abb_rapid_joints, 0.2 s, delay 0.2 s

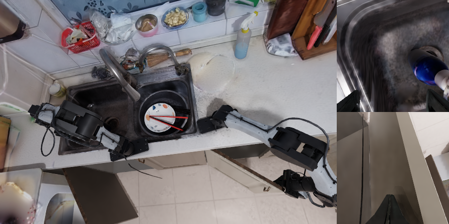R joints -146 154 107 -71 18 -15, -321 -385 -110, 21 51 -83, -82 56 13, 0. L joints 55 84 58 -50 -2 -8, 165 475 94, 10 21 -97, 89 -45 0, 65. Camera -302 -101 928, 42 9 -90, -24 -95 -21
T_ROB_R: MoveAbsJ [-146.0,154.5,106.8,-71.4,17.7,-15.0], vmax, fine, tool0;
T_ROB_R: g_MoveTo 0.0;
T_ROB_L: MoveAbsJ [54.8,84.4,57.7,-50.0,-2.1,-8.2], vmax, fine, tool0;
T_ROB_L: g_MoveTo 65.5;

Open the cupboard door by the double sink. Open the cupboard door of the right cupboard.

T_ROB_R: MoveAbsJ [-146.7,154.5,107.9,-70.8,19.8,-14.9], vmax, fine, tool0;
T_ROB_L: MoveAbsJ [43.6,77.5,55.1,-47.6,-3.3,-11.4], vmax, fine, tool0;
T_ROB_L: g_MoveTo 65.9;
